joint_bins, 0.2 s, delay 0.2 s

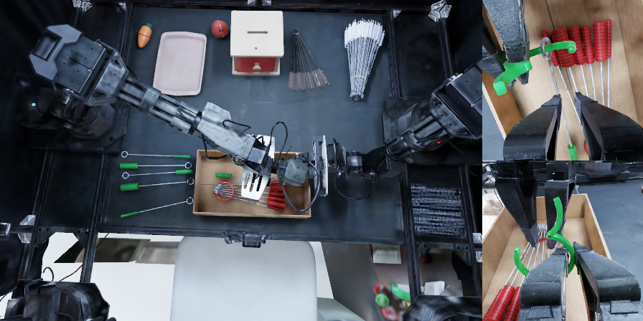R joints 37 22 57 37 -78 -6, -136 -71 97, 0 100 -9, 100 -1 -2, 3. L joints -18 27 -6 2 53 -7, -167 -27 84, -8 -26 -96, -97 23 2, 12. Camera -312 20 831, 25 2 -97, 4 -100 -1

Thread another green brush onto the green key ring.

128 128 128 128 128 128 0 115 109 154 127 133 96 56
